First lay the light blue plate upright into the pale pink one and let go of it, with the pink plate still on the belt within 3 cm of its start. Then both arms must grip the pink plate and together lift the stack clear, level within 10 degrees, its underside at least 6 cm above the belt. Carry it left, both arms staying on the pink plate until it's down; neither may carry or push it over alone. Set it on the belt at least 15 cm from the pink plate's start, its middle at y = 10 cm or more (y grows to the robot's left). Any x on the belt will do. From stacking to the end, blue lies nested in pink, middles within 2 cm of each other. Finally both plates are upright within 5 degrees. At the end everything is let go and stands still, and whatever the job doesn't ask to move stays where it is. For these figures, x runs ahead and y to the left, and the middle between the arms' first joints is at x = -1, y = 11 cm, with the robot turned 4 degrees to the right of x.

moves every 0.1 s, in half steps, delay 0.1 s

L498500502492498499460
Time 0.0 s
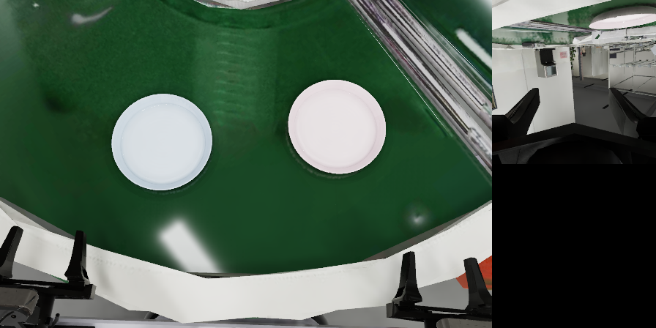C577 R578684255508516598401493509086 L432683265507521598400500507078

L498500504486498497460
L497498510469496492471
L497484516461492488490
L502470530451490481500
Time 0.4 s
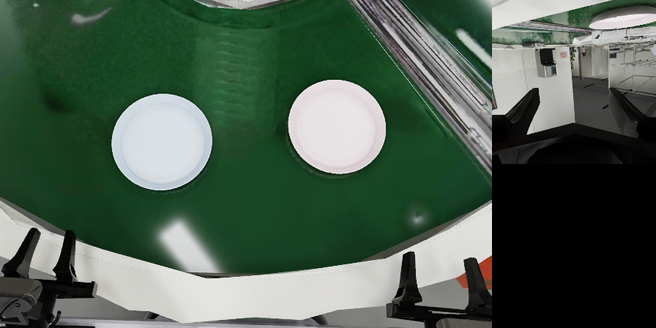C577 R578684255508516598401493509086 L431688265506538592400501506043

L509470540444490475500
L515480551438490472500
L522488559436490468500
L530498566438494466500
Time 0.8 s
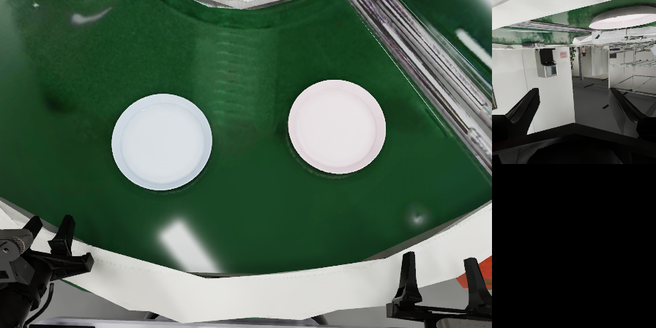C577 R578684255508516598401493509086 L432689271506569572401514495043

L535504572438496464500
L539516576439498462500
L543522577439498458500
L543526571447500457500
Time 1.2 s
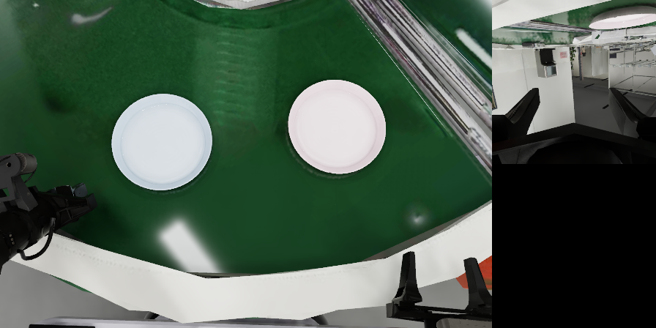C577 R578684255508516598401493509086 L436696283518589542405527483043

L544524563453500457500
L541514549464502462500
L540504538470502464500
L537488522480502471500
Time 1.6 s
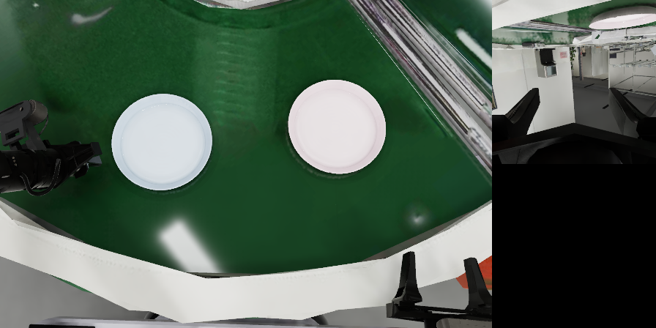C577 R578684255508516598401493509086 L438707294532593521411537472043

L535476510486504475500
L534464498493504480500
L532456494497504484500
L529452490499504486500
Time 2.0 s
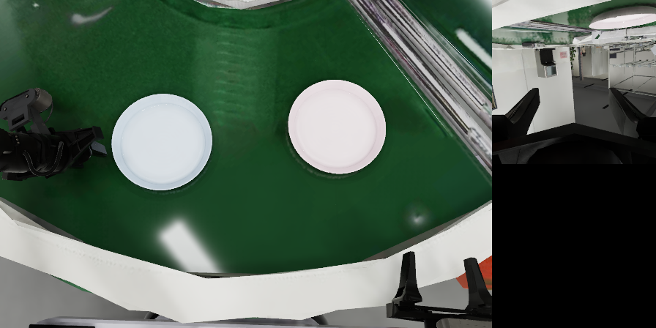C577 R578684255508516598401493509086 L439710296535592516413539469043

L529452490499504486500
L529452490499504486500
L529452490499504486500
L525458486499504486500
L521470485497504490500
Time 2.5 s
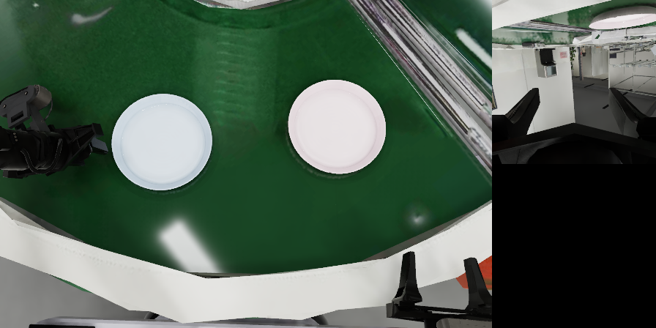C577 R578684255508516598401493509086 L441706297539591517415542470043

L513484487498504494500
L505494492
L504498496
hold
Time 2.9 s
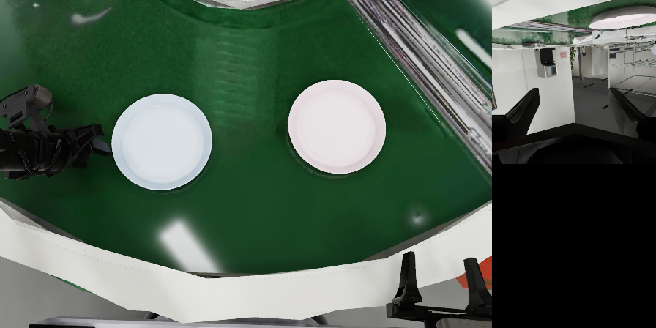C577 R578684255508516598401493509086 L443704295541590515415544470043

hold
hold
L502506500
L502512502
L502516504
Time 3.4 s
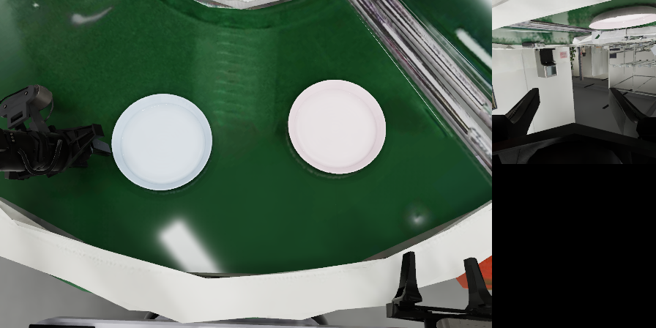C577 R578684255508516598401493509086 L443704295542590516415544471043

L502522506
L502526506
L502528504
L504528504
